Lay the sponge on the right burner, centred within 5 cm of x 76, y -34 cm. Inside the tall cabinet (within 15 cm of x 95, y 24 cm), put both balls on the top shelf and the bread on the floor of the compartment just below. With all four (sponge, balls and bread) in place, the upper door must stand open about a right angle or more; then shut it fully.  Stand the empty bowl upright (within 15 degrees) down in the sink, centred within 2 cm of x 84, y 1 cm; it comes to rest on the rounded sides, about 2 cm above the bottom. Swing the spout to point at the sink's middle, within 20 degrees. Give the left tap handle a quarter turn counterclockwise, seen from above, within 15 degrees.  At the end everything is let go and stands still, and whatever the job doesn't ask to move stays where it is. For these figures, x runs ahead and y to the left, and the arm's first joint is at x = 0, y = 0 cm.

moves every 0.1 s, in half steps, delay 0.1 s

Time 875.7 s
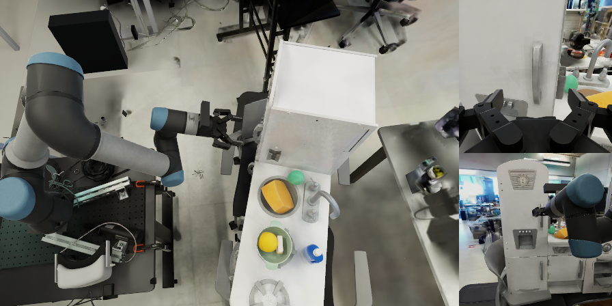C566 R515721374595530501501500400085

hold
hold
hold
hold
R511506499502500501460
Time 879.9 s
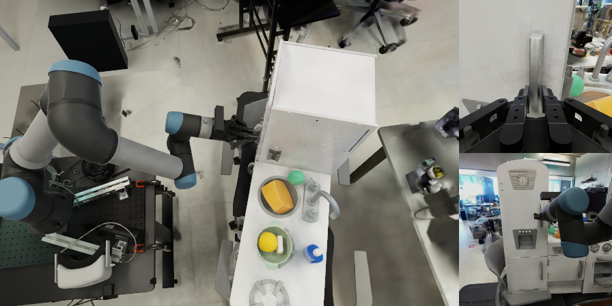C566 R525727374595531501501500400015

R474496515500514500490
R468496520501516498490
R461496524501518498490
R457496526501520498490
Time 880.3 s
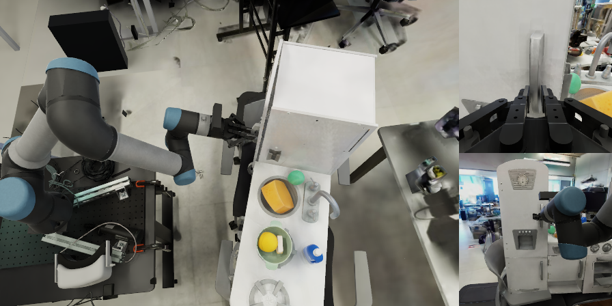C566 R523727375595531496496500400015

R461496524500516500490
R461496527500516500490
R460496529500516500490
R460496532500518500490
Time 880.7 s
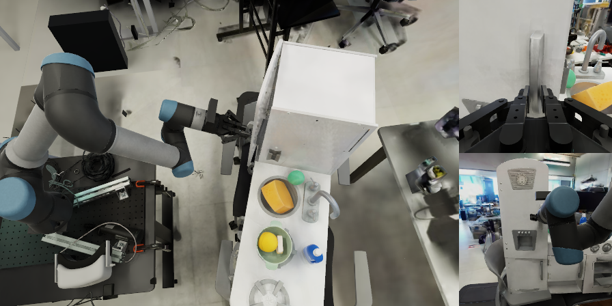C566 R518727377594531488488500401015

R457496535500518500490
R459496533500518500490
R460496534501518498490
R462496536501518498490
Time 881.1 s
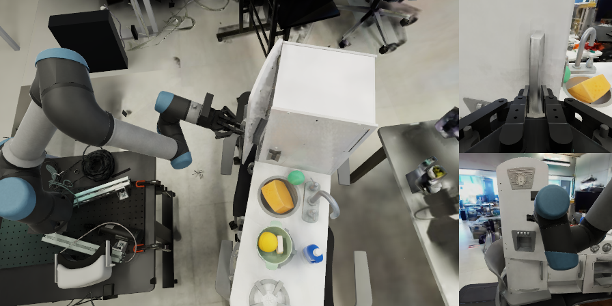C566 R513727380593531480479500402015

R462496539501518498490
R467496535501516498490
R469496537501516498490
R469496537501516498490
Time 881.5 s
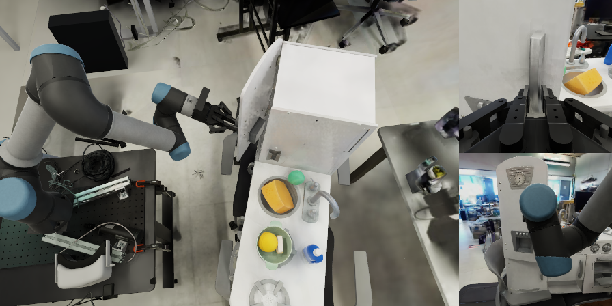C566 R509727383591531473472500404015

R477496530501512498514
R485496524501508498513
R493496518501504498513
R497496513501502498513
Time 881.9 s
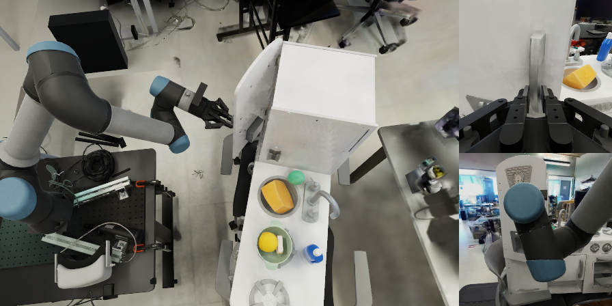C566 R506727386589531468466500406019

R499496510500500500505
R500500506
hold
hold
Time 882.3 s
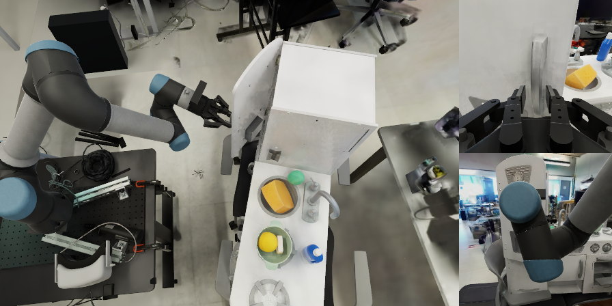C566 R506727388589531468466500406028

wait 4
R475480508
R449460520500496500500
R439448506500480500494
R437440491502462501494
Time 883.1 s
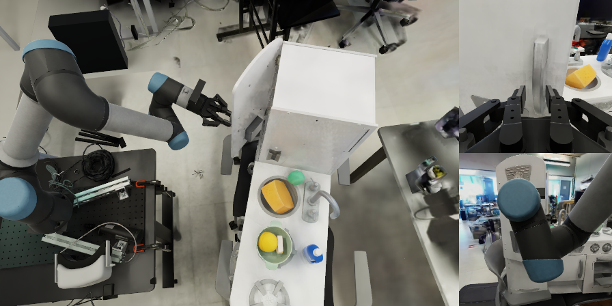C566 R504725389590531468467500406028

R442440472500448503489
R447442457500440503489
R451442450500434503490
R453444447500432503490
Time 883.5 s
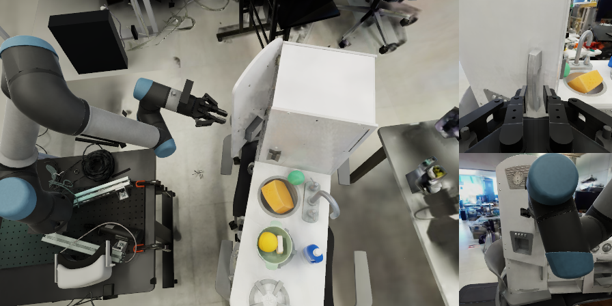C566 R497719387593533486485500401020

R466444445502432501491
R477446444502432501492
R490452450500438500493
R500458453500446500494
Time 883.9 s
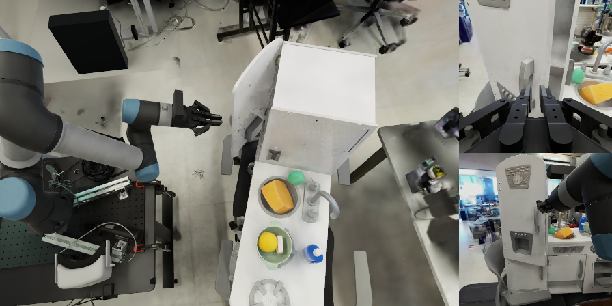C566 R493713379592535516517500401009

R507462458501452498500
R509468465501462498500
R513470466501464498500
R513472466501464498500
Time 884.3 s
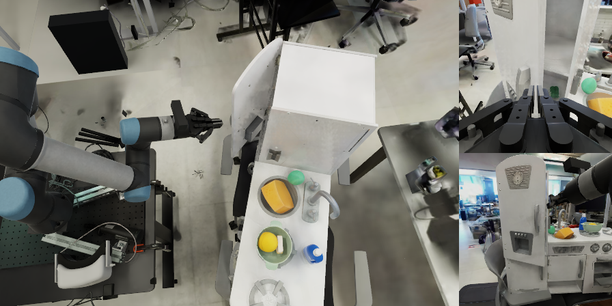C566 R494709375588535532534500406006

R516472466500462500500
R514474468500466500490
R524466468498460499495
R537456469500452497495
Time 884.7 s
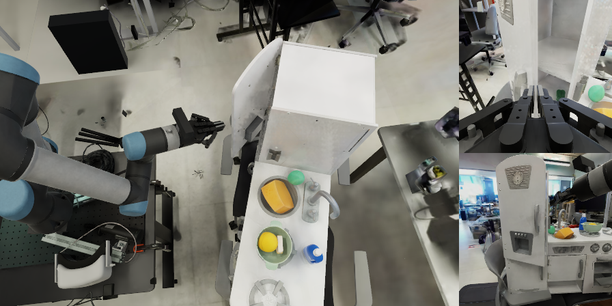C566 R496707372582535545548501412006

R560440482500444497495
R580426495501438498500
R593416511501436498500
R602414522501438498500
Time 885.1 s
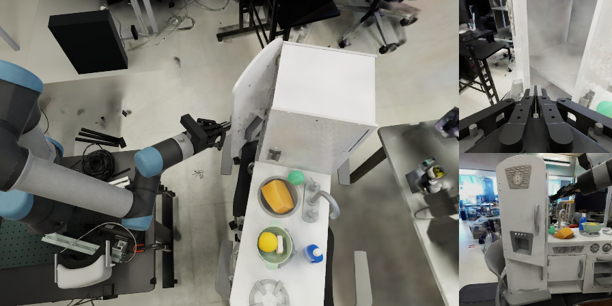C566 R503701370570535562566500425001

R578432519501454498499
R555452513501470498499
R532472506501484498499
R514486502500492500499
